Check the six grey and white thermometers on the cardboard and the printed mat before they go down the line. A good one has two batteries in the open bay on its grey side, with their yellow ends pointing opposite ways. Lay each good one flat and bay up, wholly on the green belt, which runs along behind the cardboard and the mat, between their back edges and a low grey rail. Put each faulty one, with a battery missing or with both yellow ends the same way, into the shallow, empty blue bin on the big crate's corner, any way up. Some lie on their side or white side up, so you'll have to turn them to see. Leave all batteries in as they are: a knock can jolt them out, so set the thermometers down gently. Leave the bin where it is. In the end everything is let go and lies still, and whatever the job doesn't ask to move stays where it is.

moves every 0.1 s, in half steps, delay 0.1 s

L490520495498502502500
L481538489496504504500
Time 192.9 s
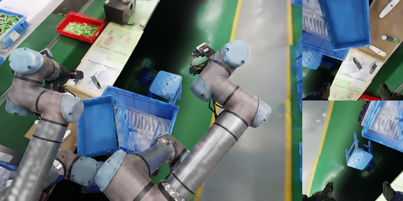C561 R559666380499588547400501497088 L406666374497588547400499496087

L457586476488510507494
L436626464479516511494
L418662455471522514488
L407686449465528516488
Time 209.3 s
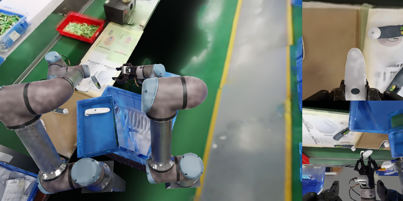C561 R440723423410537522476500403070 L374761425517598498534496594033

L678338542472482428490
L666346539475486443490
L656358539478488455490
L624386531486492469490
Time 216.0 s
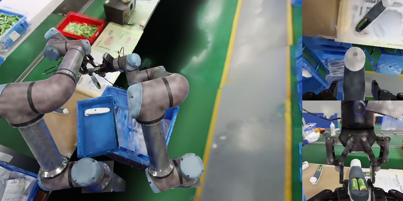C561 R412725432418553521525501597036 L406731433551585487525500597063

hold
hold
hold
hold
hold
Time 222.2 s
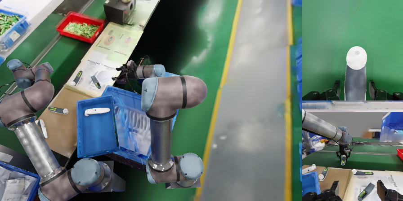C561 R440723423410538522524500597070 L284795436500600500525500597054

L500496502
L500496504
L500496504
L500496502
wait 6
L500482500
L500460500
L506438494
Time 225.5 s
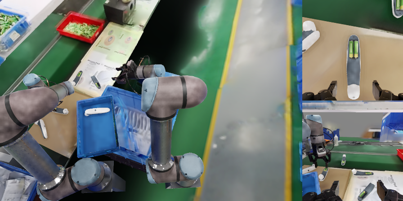C561 R440723423410538522524500597070 L338773391500600500523500597066

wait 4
L490520503
L478542507
L467578508
L460606508
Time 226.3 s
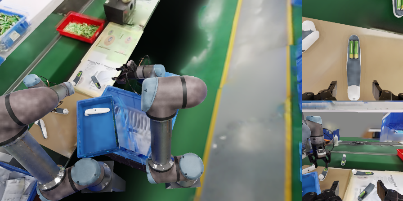C561 R440723423410538522524500597070 L337776391500600500523500597066

L468608506
L476600505
L486580501
L492562500
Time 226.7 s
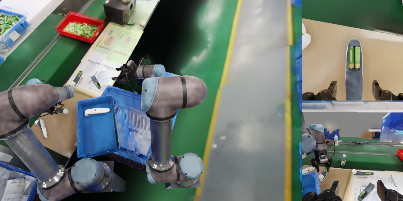C561 R440723423410538522524500597070 L333788392500600500523500597066

L496542500
L498526500
L498514500500498500460
L498508500500498500460
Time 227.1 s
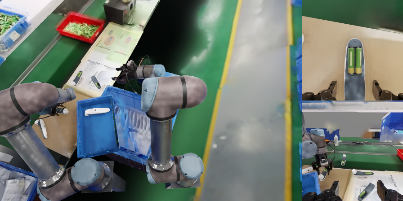C561 R440723423410538522524500597070 L333793392500600500523500597066

L498504500500498500460
hold
L500500500500500500460
L500498500500500500462
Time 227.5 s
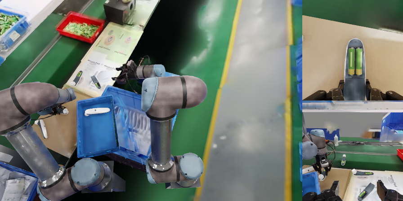C561 R440723423410538522524500597070 L333794392500600500522500597033

L500472500500500500468
L500446500500500500468
L500428498500500500468
L500416500
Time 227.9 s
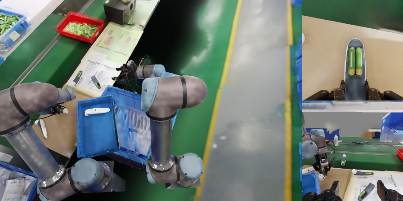C561 R440723423410538522524500597070 L333791392500600500522500597033

L500434500
L500452500
L500472502
L500484502
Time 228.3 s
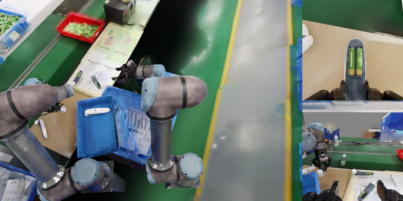C561 R440723423410538522524500597070 L333784392500600500522500597033

L500490502
L500492500
L500494500
L500496500
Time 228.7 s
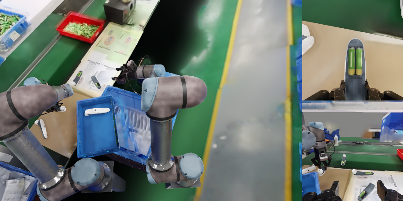C561 R440723423410538522524500597070 L333782392500600500522500597033

hold
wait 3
L512484493
L525466487500496500490
L556422471500492500490
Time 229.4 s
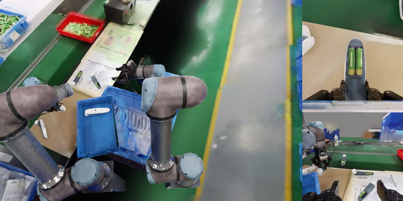C561 R440723423410538522524500597070 L333781392500600500522500597033

L582384459500486500490
L605352448500480500490
L619334441500476500490
L636332435500472500490
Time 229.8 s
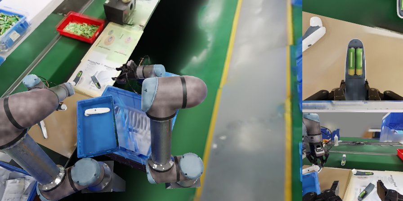C561 R440723423410538522524500597070 L343767387500600500516500599033

L650336434500470500490
L672366435498468500490
L692394437498466500490
L710430440498466500490
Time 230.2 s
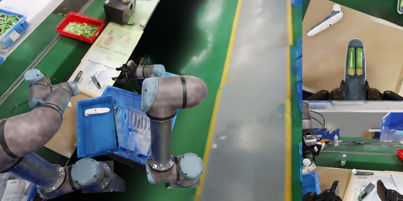C561 R440723423410538522524500597070 L362748380500600500503500600033

L722456442500466500490
L727482445500466500490
L729500447500468500490
L711528446500472500490
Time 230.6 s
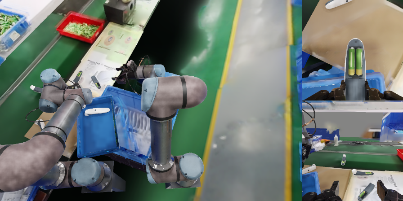C561 R440723423410538522524500597070 L389743373500600500489500599033

L691550447500476500490
L643584448500484500490
L603612450500490500490
L562616459
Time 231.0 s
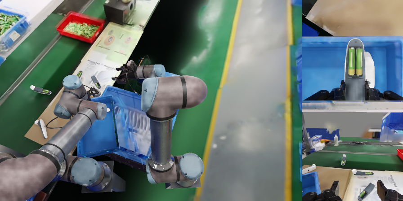C561 R440723423410538522524500597070 L411750367500600500480500598033

L536612468
L519592479
L509574486
L504554492
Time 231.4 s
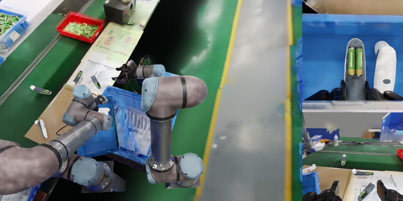C561 R440723423410538522524500597070 L415762363500600500479500598033

L502540496
L502528498
L502518500
L502510500500500500516
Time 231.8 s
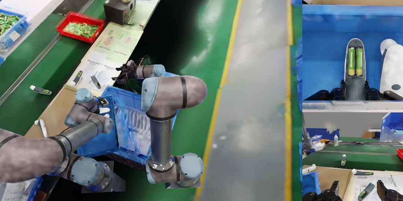C561 R440723423410538522524500597070 L415767363500600500479500598033

L502506500500500500516
L500502500500500500516
L500502500500500500516
L500500500500500500513
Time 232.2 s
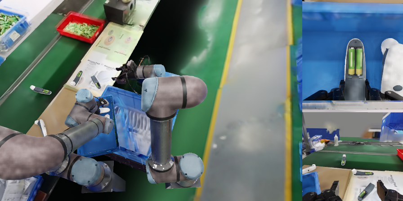C561 R440723423410538522524500597070 L415767363500600500479500598049

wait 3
L500478500
L500458500
L497432510500506500500
L497414520500510500500
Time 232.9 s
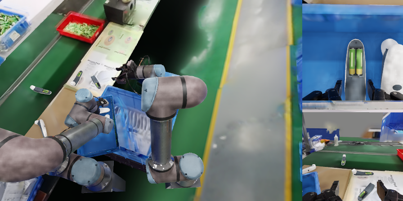C561 R440723423410538522524500597070 L415765363500600500479500598049

L485402561500528500506
L472396601500544500506
L462404644500562500511
L452416676500576500511
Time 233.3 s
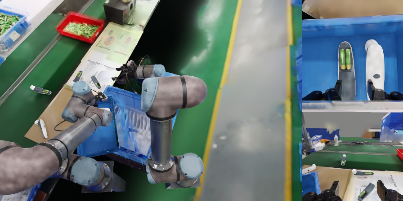C561 R440723423410538522524500597070 L413753371500600500492500600054

L445442697500586500512
L440464711500592500511
L440498715500596500507
L438524717500598500506
